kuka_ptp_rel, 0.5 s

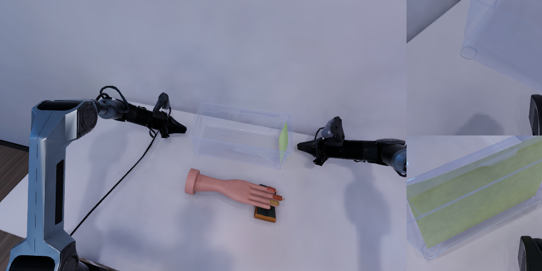R joints -7 145 -107 70 65 -109, 530 -182 50, 27 82 -51, 92 -38 -14, 0. L joints 13 139 -93 -72 66 111, 496 229 47, 31 -83 -47, -85 -46 25, 0. Camera 2 5 603, 65 19 -74, 28 -96 0

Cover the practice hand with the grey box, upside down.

R: PTP_REL {A1 4.49, A2 -1.61, A3 3.14, A4 2.69, A5 -3.83, A6 -0.33}
L: PTP_REL {A1 -4.65, A2 -0.53, A3 0.88, A4 -2.67, A5 -2.70, A6 -0.99}
L: GRIP(0.1)
